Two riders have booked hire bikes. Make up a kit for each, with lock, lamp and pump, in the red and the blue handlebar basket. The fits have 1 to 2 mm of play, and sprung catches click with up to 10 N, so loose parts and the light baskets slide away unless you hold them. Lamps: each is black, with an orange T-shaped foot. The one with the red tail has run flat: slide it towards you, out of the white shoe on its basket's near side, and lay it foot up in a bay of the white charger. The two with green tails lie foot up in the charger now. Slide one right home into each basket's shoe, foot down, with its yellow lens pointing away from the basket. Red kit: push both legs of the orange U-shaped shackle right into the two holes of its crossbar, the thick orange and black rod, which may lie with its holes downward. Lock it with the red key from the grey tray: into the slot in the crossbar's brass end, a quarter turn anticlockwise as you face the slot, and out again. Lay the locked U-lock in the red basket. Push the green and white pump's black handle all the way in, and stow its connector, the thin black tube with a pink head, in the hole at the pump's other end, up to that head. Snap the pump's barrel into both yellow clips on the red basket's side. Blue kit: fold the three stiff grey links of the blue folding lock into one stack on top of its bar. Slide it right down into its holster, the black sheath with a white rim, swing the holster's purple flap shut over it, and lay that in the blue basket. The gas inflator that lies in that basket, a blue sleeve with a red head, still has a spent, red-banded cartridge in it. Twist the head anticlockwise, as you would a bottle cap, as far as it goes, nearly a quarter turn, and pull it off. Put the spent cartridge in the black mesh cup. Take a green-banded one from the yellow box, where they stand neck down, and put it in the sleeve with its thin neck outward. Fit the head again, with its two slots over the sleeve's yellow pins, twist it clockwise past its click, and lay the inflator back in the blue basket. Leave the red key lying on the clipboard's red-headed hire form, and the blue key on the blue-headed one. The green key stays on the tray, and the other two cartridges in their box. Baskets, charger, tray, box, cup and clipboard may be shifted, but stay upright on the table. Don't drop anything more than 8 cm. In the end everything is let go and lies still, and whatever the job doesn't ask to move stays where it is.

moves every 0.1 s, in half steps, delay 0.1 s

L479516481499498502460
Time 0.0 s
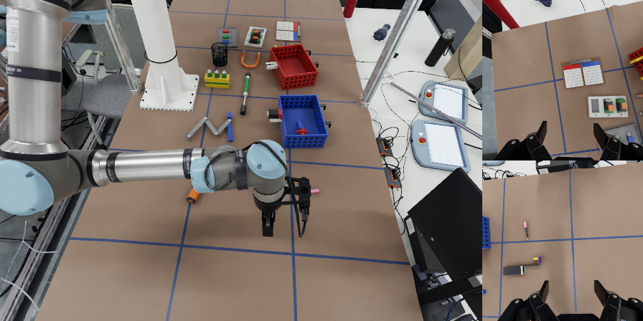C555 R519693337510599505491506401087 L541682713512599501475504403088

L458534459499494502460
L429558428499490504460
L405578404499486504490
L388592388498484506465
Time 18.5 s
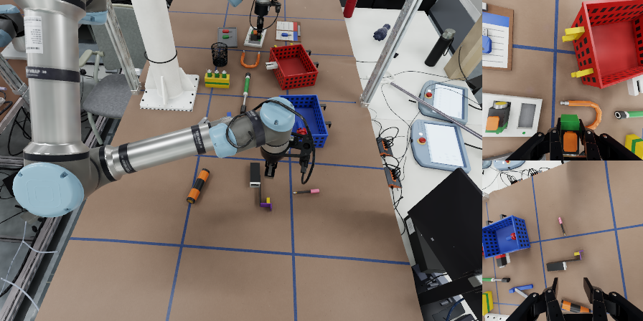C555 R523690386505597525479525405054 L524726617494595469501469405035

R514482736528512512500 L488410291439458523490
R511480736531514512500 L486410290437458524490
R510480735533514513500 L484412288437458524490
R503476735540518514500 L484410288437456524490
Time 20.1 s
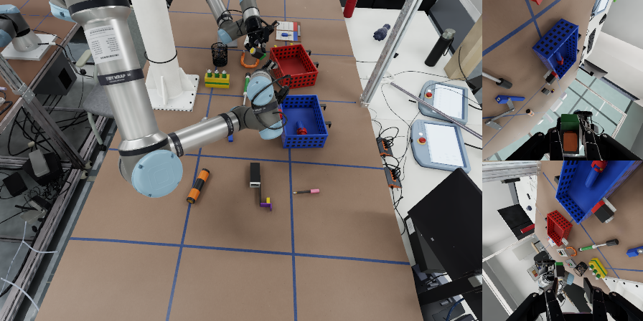C555 R516675486509539592438574474054 L520684516522522405565424497035

R476474575540514514500 L494468427477484510490
R486486540522508507500 L494482459488492506490
R494492521512504504500 L496492479495496503490
R497496510 L496496489
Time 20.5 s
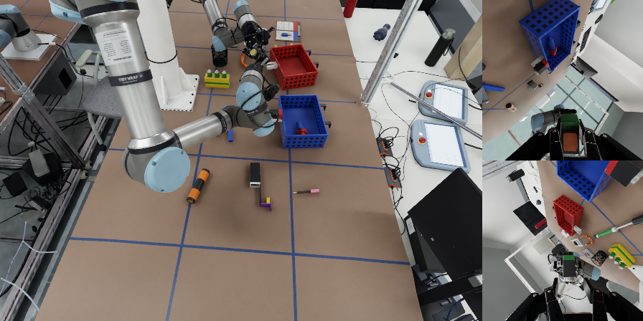C555 R513672494513525596433573490054 L520680508528514405567426508035

R498498506 L497498495
hold
hold
hold
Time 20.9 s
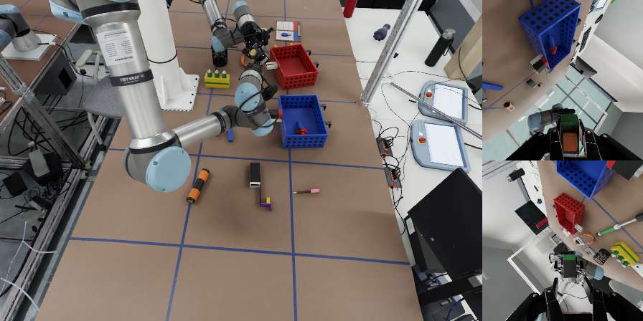C555 R513672495513523596432573492054 L519680507528514405568427509035

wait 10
R501508524
R504516547
R505522568
R506528582
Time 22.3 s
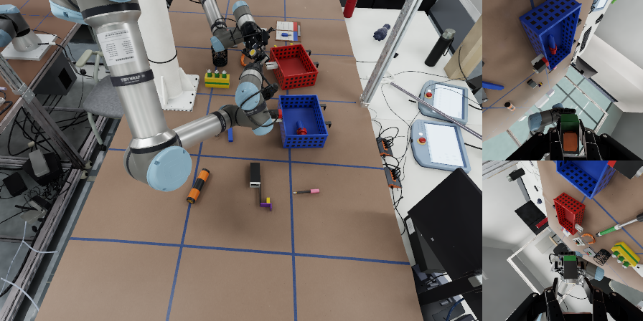C555 R514673498513523596432573491054 L519680507528514405568427509035

R505524578
R505522571
R503516551
R502510532
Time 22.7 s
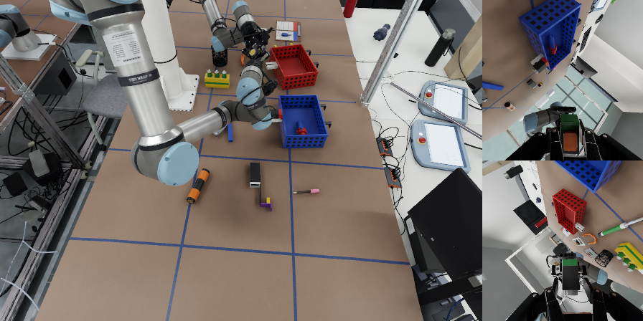C555 R514675507513523596432573491054 L519680507528514405568427509035

R501506518
R500504510
R499504507
R499504504
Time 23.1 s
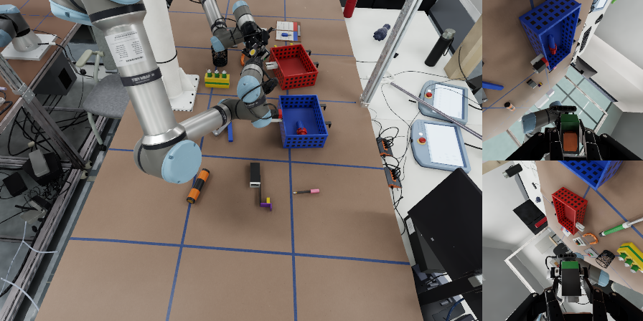C555 R515676509513523596432573491054 L519680507528514405568427509035

R499502504
hold
hold
hold
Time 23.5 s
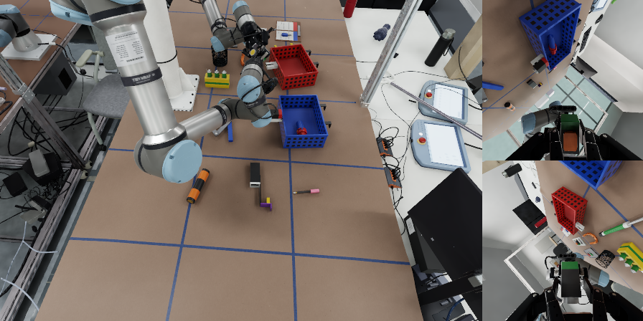C555 R514676509513523596432573491054 L519680507528514405568427509035

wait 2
R498500499499500502460
R498500499499500502460
R498500499499500502460
hold
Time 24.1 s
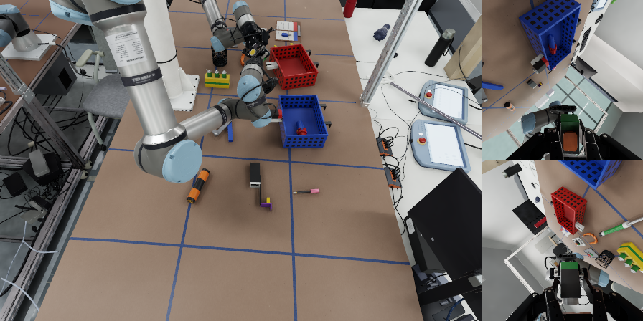C555 R514676509513524596432573491042 L519680507528514405568427509035

R501500498500500500460
R498500499500500500464
R498500499500500500464
R498500499500500500464
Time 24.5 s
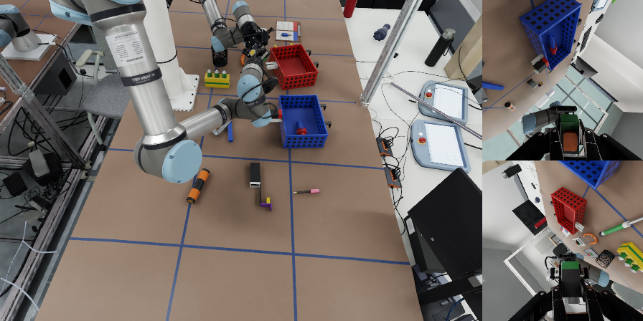C555 R515676509513524596432573491035 L519680507528514405568427509035

hold
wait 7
L502500501498500499522
L502500501498500499522
L502500501498500499522
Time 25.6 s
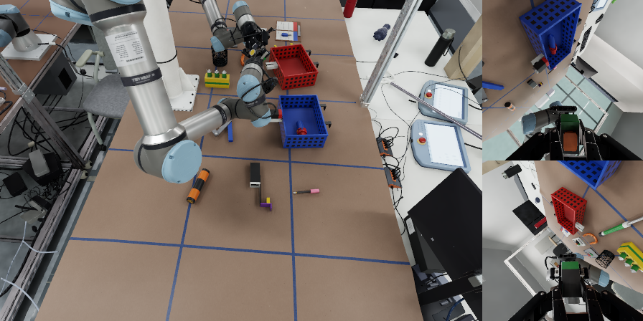C555 R515676509513524596432573491035 L519680507527514405568427509035

L502500501500500500522
L502500501500498500522
L500500500500500500508
hold
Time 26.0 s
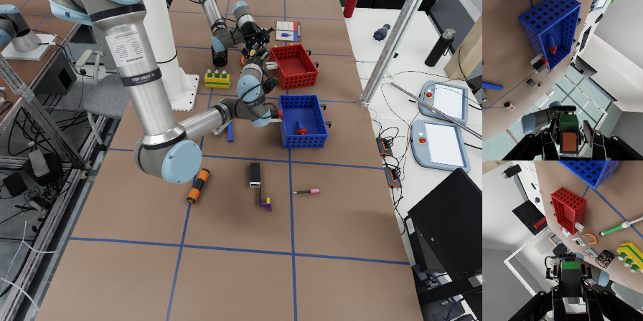C555 R514676509513524596432572491035 L519680507528514405567427509057

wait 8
R499500489498498499490 L492496532
R497498478497498498490 L482492565
R498518503480492487490 L486504604503496510500
R502536530464486474490 L494516633505494517500
R505562568446480459490 L520550654511488532500
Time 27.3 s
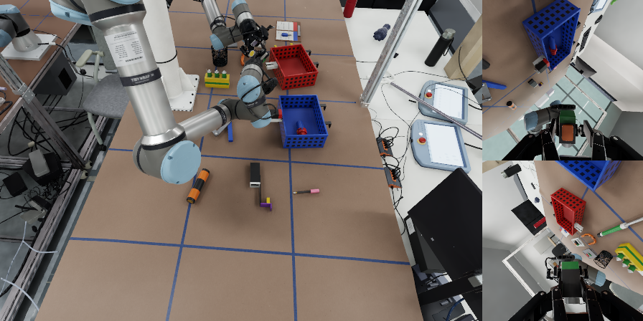C555 R514678509512528595434574487035 L518680515528514405569428509057

R505580596430474450490 L545576669515484545500
R505594616422470443490 L563598675519482556500
R503600625415468440490 L575612679521480563500
R503604628413466439490 L580618682522478566500
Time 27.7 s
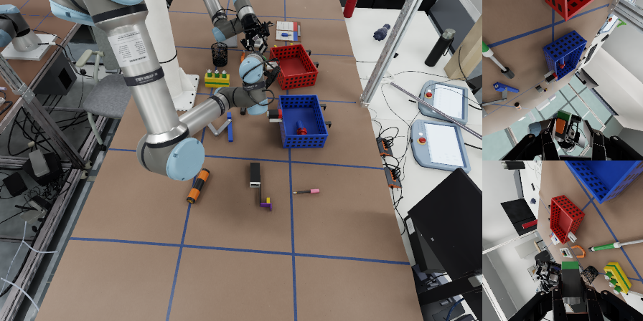C555 R515688521512552585453578459035 L523689535530526408581442509057

R505604629412466437490 L582622683522478569500
R503604628410464436490 L585626685522476569500
R505604629410464436490 L585628685524476570500
R503602628410464436490 L584628687524476570500
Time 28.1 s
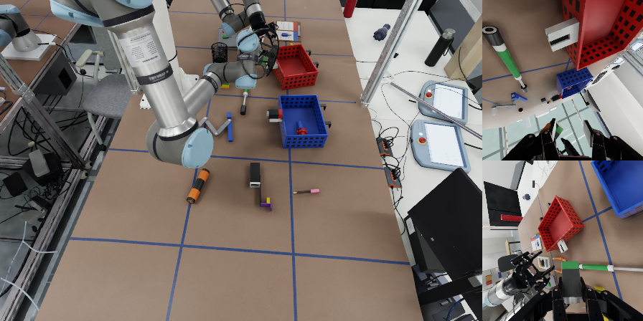C555 R517701537519575563480566427035 L533703557528542414593465513057

R505600629409464438490 L582626686522478569500
R506600627409466438490 L575614667520480562500
R508598629409466438490 L565600649518482555500
R508594619416468441490 L548570607513486538500
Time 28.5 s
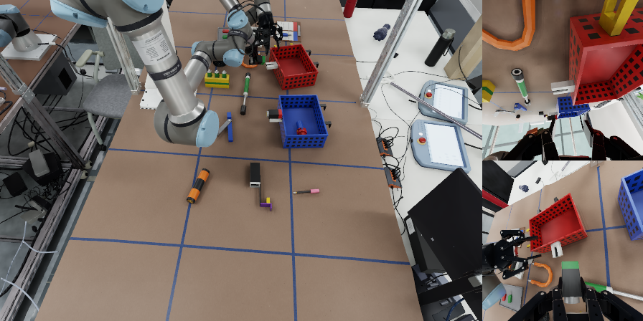C555 R518714552534587536506536407035 L542718578521557420598490519057

R510592610424470447490 L532544569509490525500
R514586582444478461490 L519522538504494514500
R520582559463486473490 L511510519502498507500
R515560535478492485490 L505504509
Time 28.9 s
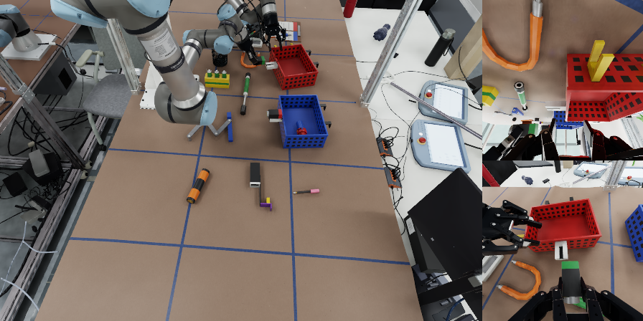C555 R519725564549586515521505402035 L546723586518561423597500523057

R512540520489496491490 L503502505
R507522511495498496490
R503510505
R502504504
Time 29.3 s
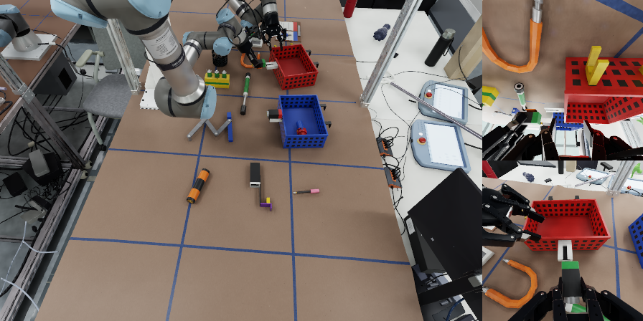C555 R521730566551585512523500403035 L546724587517562423597501523057

L498498496
L498498496
L498498496
L498498496
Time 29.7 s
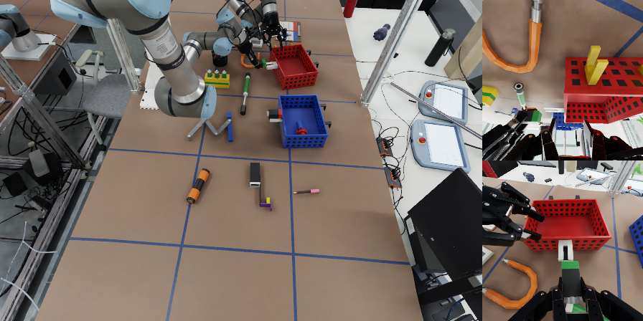C555 R521731567551585512523499403035 L546723587518562423597500523057

hold
hold
hold
hold
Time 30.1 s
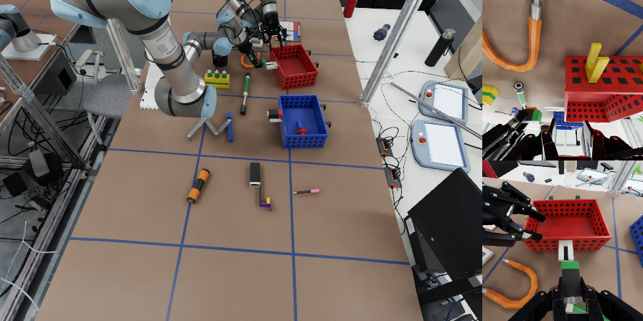C555 R521730567551585512523500403035 L546723586518561423597500522057

hold
L496520492500498500464
L493538479500498500464
L492554471500498500464
L490562464
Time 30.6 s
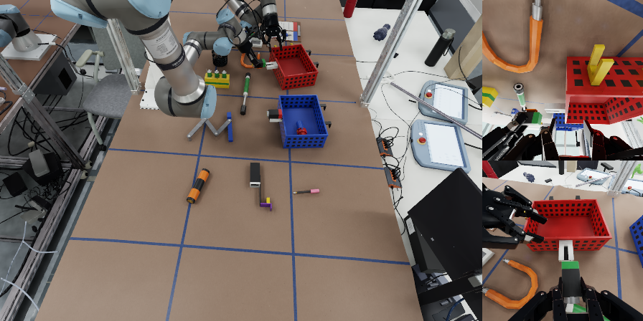C555 R521730567551585512523500403035 L545726585518562423597500523050

L492558468500500500471
L492550471500500500487
L495534481
L497522488
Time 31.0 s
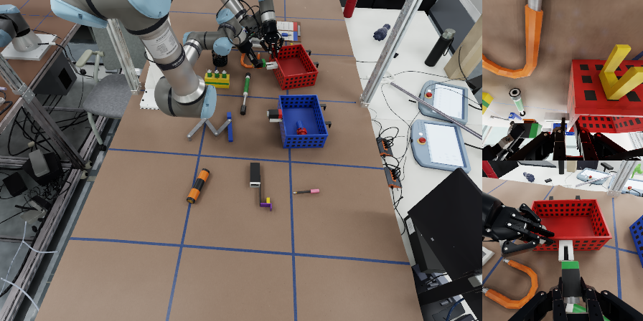C555 R521730567551585512523500403035 L544733581518562423597500523021

L499510494
L501504496
hold
hold
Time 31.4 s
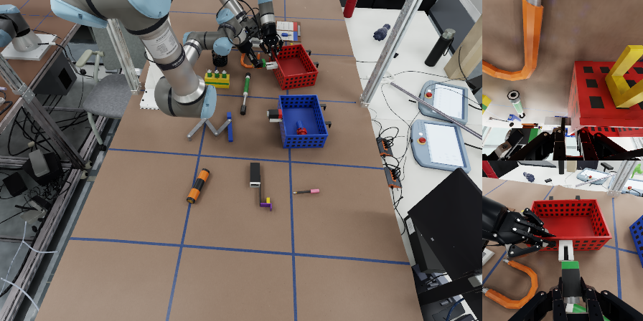C555 R521730567552585512523500403035 L544734580518562423597500523021

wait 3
R502500507499502494490
R506502515500504490490
R513504516500502490490
R516502518501502493490
R520500516
R523500513
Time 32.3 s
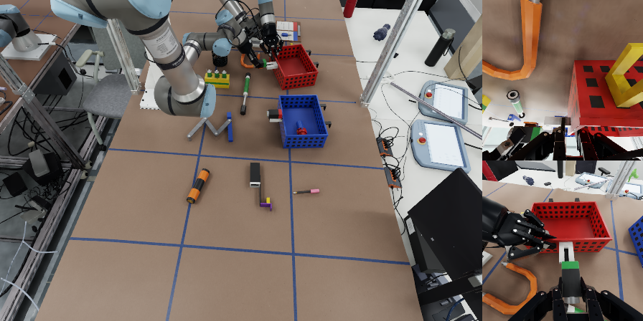C555 R522731568555583511522498402035 L544734580518562423597500523021

R523500510
R524500509
R522500507
R522500507
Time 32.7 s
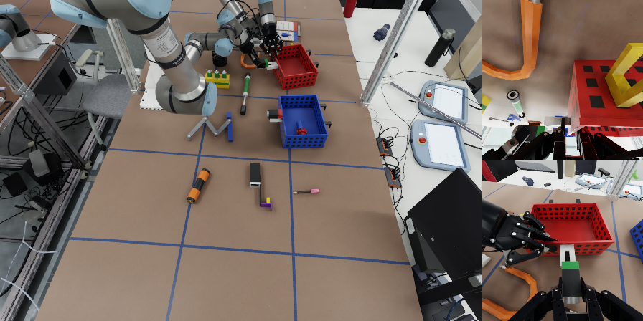C555 R525732569555583511521498402035 L544734580518562423597500523021

R522498507
R522498507
R522496507
R522496507
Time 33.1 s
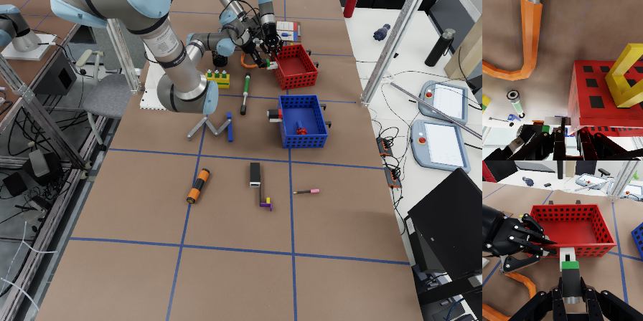C555 R527732570555583511521498402035 L544734580518562423597500523021

R527496508
R529496508
R531496509
R531498509
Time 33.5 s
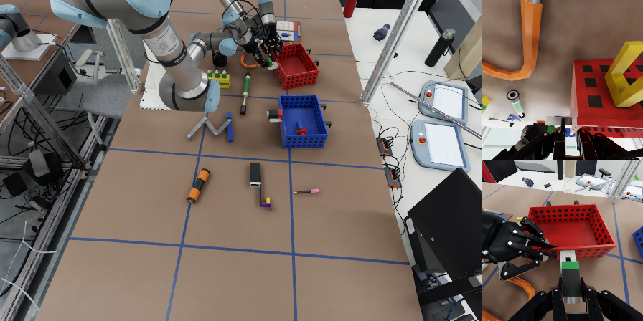C555 R530732570555583511521498402035 L544734580518562423597500523021

R534498509
R534496509
R531498509
R529498508
